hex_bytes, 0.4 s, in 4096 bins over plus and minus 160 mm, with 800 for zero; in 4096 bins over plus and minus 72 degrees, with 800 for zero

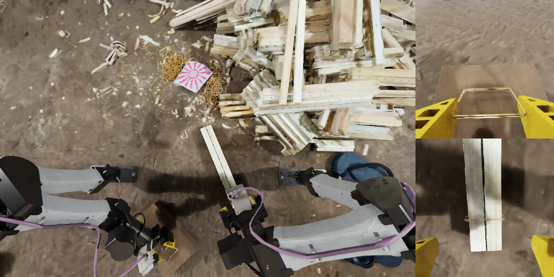R 109 609 -144, -8 97 24, 93 -1 37, 93. L -157 625 -307, 61 43 -66, -73 1 -68, 59. Camera 715, -1 99 16, 100 1 0

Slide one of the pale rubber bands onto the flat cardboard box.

80080080080080080000D8127FF802802808800671
